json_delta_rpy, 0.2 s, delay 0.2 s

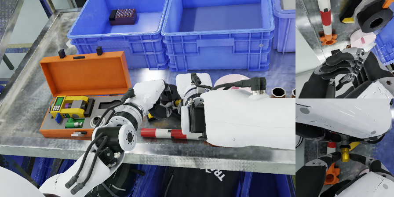R 514 -93 133, 23 26 -94, 97 -1 24, 12, tips 14 107 190, 12 151 198, -3 112 149, -21 118 147, -39 122 154. L 516 -69 127, 23 -73 -65, 95 3 31, 12, tips 74 116 178, 66 155 184, 66 116 142, 83 113 134, 100 129 128. Camera 3 -176 721, 66 21 -72, 10 -98 -19

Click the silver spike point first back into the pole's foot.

{"right": {"position": {"x": -0.2, "y": 0.6, "z": 0.2}, "grip": 0.00}, "left": {"position": {"x": -0.5, "y": 0.3, "z": 0.7}, "rotation": {"roll": 0.1, "pitch": -0.5, "yaw": 0.1}, "grip": 0.28}}
